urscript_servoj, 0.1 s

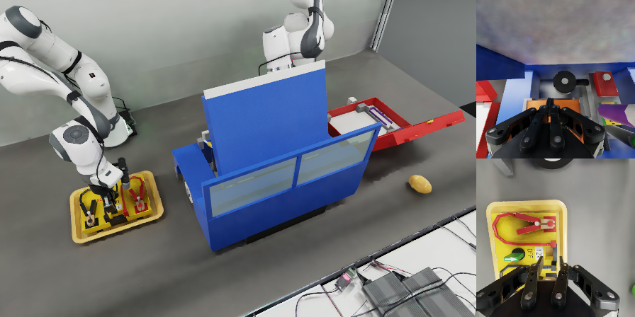R joints 100 -33 -107 -132 -44 132 -63, 509 -580 117, 0 1 -100, 100 -5 0, 37. L joints -53 13 12 -112 27 143 -61, 548 103 279, 48 1 -88, 1 -100 0, 0. Camera 1335 -459 1077, -64 29 -71, 41 91 0
servoj([1.7371, -0.5745, -1.8674, -2.3031, -0.7708, 2.3034, -1.0936]) # right
rq_move(145) # right
servoj([-0.9305, 0.2319, 0.2180, -1.9466, 0.4659, 2.4890, -1.0665]) # left
rq_move(254) # left

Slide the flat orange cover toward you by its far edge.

servoj([1.7321, -0.5647, -1.8640, -2.3070, -0.7722, 2.3022, -1.0893]) # right
rq_move(143) # right
servoj([-0.9314, 0.2271, 0.2185, -1.9566, 0.4699, 2.4946, -1.0694]) # left
